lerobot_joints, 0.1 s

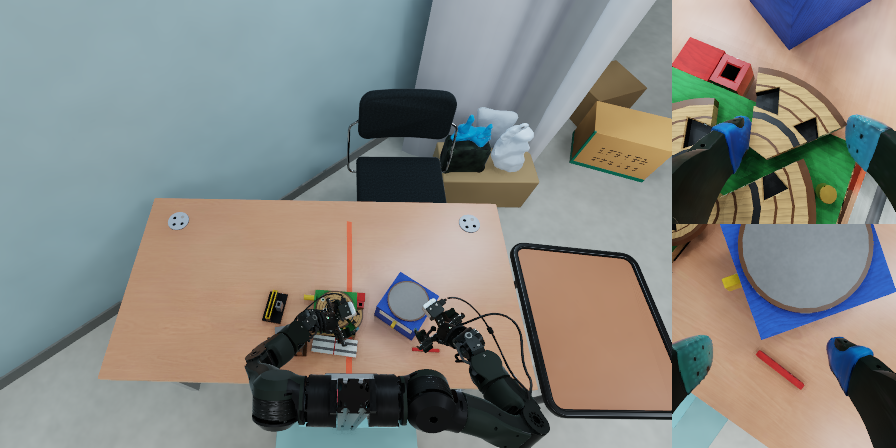R joints -37 70 12 113 58 15 -35, 235 -235 187, 47 32 -82, 57 -82 1, 71. L joints -29 -20 63 55 -21 -30 4, 288 -19 41, 24 -72 -65, -94 -33 3, 59. Camera -84 30 1320, 51 1 -86, 1 -100 0
{"right_j1.pos": -36.9, "right_j2.pos": 69.9, "right_j3.pos": 11.8, "right_j4.pos": 113.3, "right_j5.pos": 57.8, "right_j6.pos": 14.8, "right_j7.pos": -34.6, "right_grip.pos": 77, "left_j1.pos": -28.5, "left_j2.pos": -20.1, "left_j3.pos": 63.2, "left_j4.pos": 54.6, "left_j5.pos": -21.3, "left_j6.pos": -29.5, "left_j7.pos": 3.6, "left_grip.pos": 63}

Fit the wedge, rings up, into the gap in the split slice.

{"right_j1.pos": -36.9, "right_j2.pos": 69.9, "right_j3.pos": 11.8, "right_j4.pos": 113.3, "right_j5.pos": 57.8, "right_j6.pos": 14.8, "right_j7.pos": -34.6, "right_grip.pos": 77, "left_j1.pos": -28.3, "left_j2.pos": -20.5, "left_j3.pos": 63.2, "left_j4.pos": 55.0, "left_j5.pos": -21.4, "left_j6.pos": -28.6, "left_j7.pos": 4.1, "left_grip.pos": 19}
